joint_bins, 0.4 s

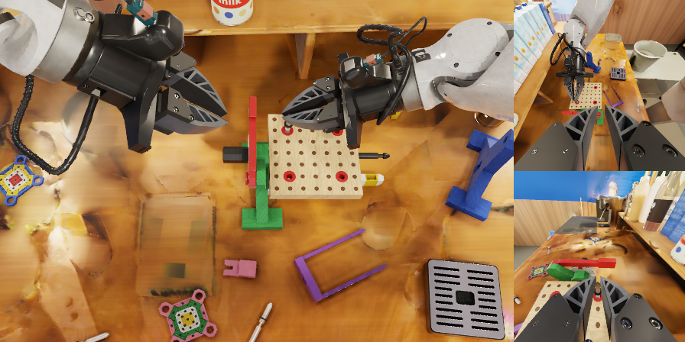R joints 23 -57 -62 -84 95 -27 45, 459 -32 180, 2 89 -45, 100 -2 2, 7. L joints -54 -34 45 -108 -79 23 -58, 360 74 350, -1 -69 -72, -100 1 1, 22. Camera 94 39 784, 42 -1 -91, -4 -100 0

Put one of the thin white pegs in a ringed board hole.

124 127 128 130 127 126 127 7 128 128 128 128 128 128 128 58
